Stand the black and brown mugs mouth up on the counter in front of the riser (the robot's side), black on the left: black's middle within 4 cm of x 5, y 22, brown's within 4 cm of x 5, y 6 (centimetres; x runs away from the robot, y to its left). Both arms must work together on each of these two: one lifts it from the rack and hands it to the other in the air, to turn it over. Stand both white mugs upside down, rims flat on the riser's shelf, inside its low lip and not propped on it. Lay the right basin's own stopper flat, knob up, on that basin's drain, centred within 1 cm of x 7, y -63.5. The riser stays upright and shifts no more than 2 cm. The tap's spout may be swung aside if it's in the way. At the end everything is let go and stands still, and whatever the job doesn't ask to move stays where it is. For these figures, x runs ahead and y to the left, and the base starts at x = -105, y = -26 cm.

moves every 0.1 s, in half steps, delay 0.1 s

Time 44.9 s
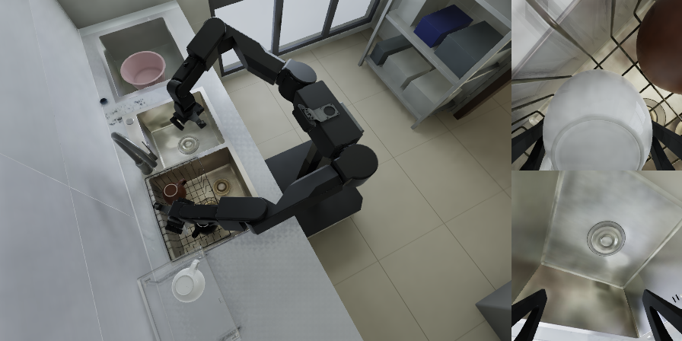C568 R423752408488599509436499423098e461669457 L419776304480598506530500595094e501698294

R504504442499524502500e482500455 L491430496
R499504462504512502500e484514470 L487432496
R505510449498512499500 L487420500
R508514444498520499500 L495416496
R508512453503512499500e484516465 L495422496
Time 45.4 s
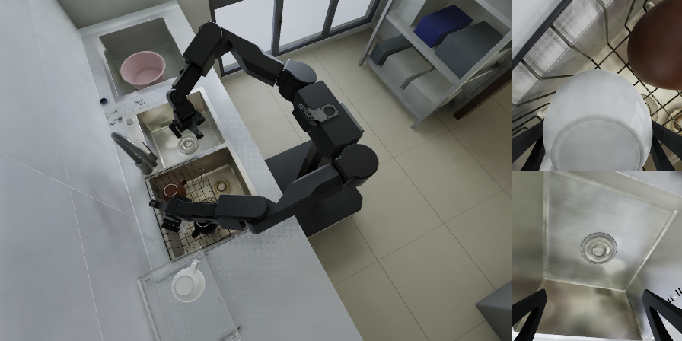C568 R424753397489599509422497437098e458668449 L418765305481598506531500595094e501693293

R508506453503512499500e484526474 L494412486499496506490
R512514444495520497500 L503412481501492503490
R509516453498516499500 L503410484503494504490e522460469
R513512446499512497500 L502404483502492505490e524456469
R514514449501514498500e483532472 L503404479499490506490
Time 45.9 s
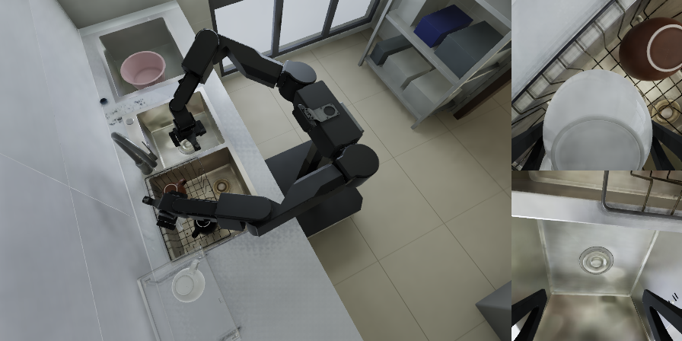C568 R426752385490599508414495450098e455670443 L418750303480598505525500597094e504685290

R514516449501514498500e482538473 L507400477500490504490
R516518459496508494500 L503420486502494505490
R510510462499508497500 L503424484500492504490
R509506451498514499500 L511422483501490503490
R512508444498514499500 L510400480502490505490
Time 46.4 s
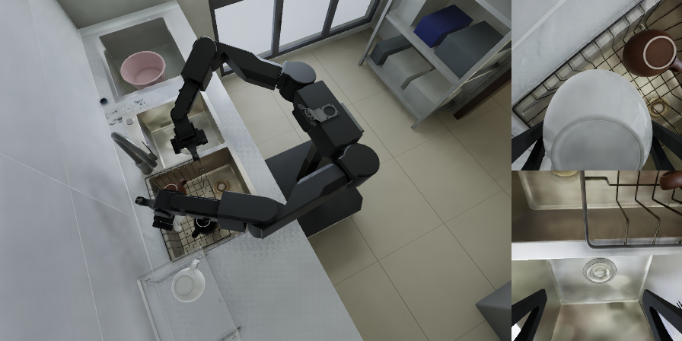C568 R428754377492599509408496461098e453674437 L420736300481598503518500598094e507677288

R512510457498508499500 L505412480501492507490
R512514461499508497500 L505416480499492506490
R513512455499514497500 L513422482501490503490e520448501
R516512441499514497500 L512404479500488504490e523438503
R513510455499508497500 L507416472495492506490
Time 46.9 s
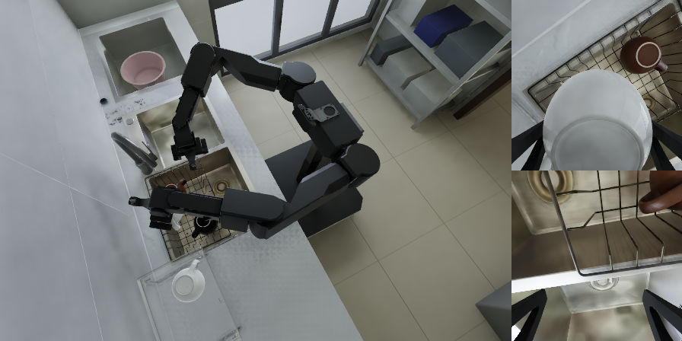C568 R430755366493599509404496474098e452674430 L422720297480598502509500600094e510669286

R510510456498510499500 L514428467499490506490
R512508448496518498500 L528436456501486503490
R518508440497514496500 L533424452501486503490
R519506438499512497500 L538422454500488504490e548440479
R516506441498516499500 L545438453500490504490e553444473
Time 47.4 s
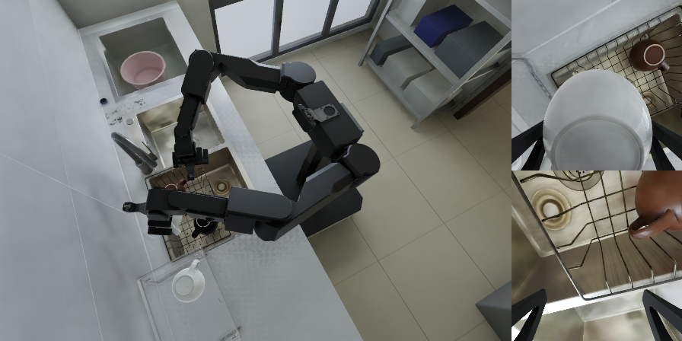C568 R432755356494599508401495487098e452674422 L426707291479598502499498600094e516660283

R516506441496516498500 L555450438494488504490
R517504442497514496500 L556462432498486504490
R517504444497516496500 L555466438499490502490
R516504441496516498500 L555468442499490502490
R513506460498510499500e507494459 L539470461499492502490
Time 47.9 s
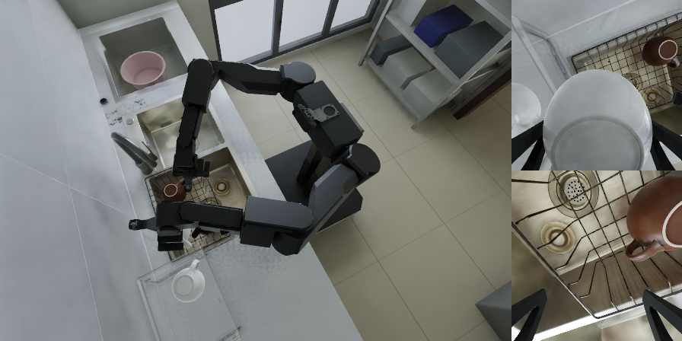C568 R434754344495600506400495504098e452675412 L438702276479598497489500599094e527654276

R516506459499508497500e509494455 L537472456499492502490
R510502458502514501500 L540476446498490504490
R510492443497516501500 L548474430500488504490
R508494457498508499500 L538472445500492504490e543480481
R509494455496510498500 L533474447498492504490e536482486
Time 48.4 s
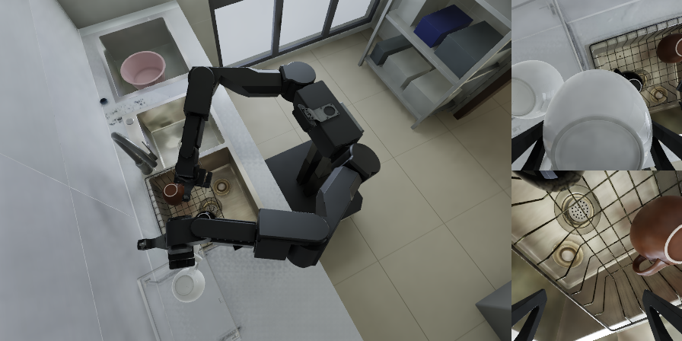C568 R437754335497600506401496514098e454674403 L446701263479598496480500598094e534653269

R510496452496516498500 L535476446499490502490
R516496441496516500500 L542480429500488504490
R516500454498508499500e512496457 L534480441500490504490
R515502456497508496500e515498456 L530478439498488504490
R509502453500514500500 L529478436496488503490
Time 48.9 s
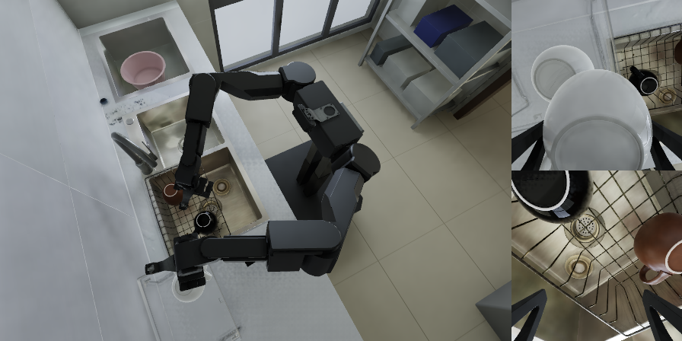C568 R440753326499600504404498526098e456674395 L452702253481598495474500597094e540653265

R510494444497518501500 L534476417497486505490
R510496456497510501500 L531476428499486506490
R511498459498510499500 L525478426500484504490
R512498453496516498500 L521484426498486504490
R518496437496516498500 L520488410498482504490
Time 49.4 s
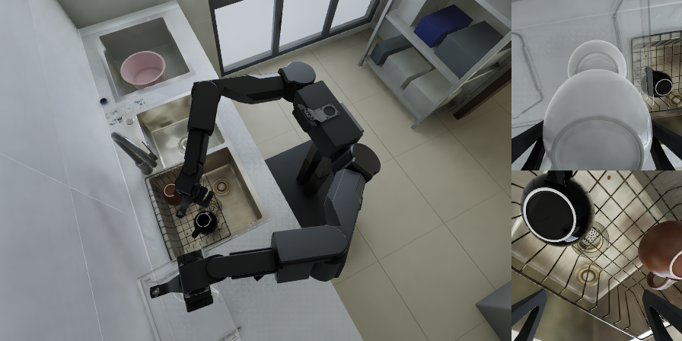C568 R440751317498600503408497540098e459674387 L456700239480598493467500594094e542654263

R518502455496508498500 L520490432499486502490
R516510459496508498500 L518498428499484502490
R516512459497514496500 L514504427499486502490
R515512452497516496500 L514504413498482504490
R523514449497510496500 L513516424498482504490
